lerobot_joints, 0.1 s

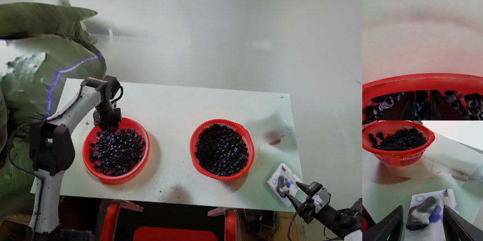R joints -44 59 23 -43 -62 -84, 209 -386 112, 68 57 -47, 68 -73 10, 51. L joints -12 143 120 -78 3 -27, 426 287 17, -18 -2 -98, 26 -96 -3, 21. Camera 58 -12 909, 43 2 -90, 7 -100 1
{"right_j1.pos": -44.1, "right_j2.pos": 58.8, "right_j3.pos": 23.3, "right_j4.pos": -43.3, "right_j5.pos": -61.6, "right_j6.pos": -84.1, "right_grip.pos": 51, "left_j1.pos": -12.4, "left_j2.pos": 142.7, "left_j3.pos": 120.4, "left_j4.pos": -77.7, "left_j5.pos": 3.4, "left_j6.pos": -27.2, "left_grip.pos": 22}

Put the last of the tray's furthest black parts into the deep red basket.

{"right_j1.pos": -38.4, "right_j2.pos": 55.0, "right_j3.pos": 29.6, "right_j4.pos": -47.1, "right_j5.pos": -51.7, "right_j6.pos": -70.9, "right_grip.pos": 52, "left_j1.pos": -12.1, "left_j2.pos": 141.3, "left_j3.pos": 117.4, "left_j4.pos": -76.4, "left_j5.pos": 4.6, "left_j6.pos": -27.7, "left_grip.pos": 21}
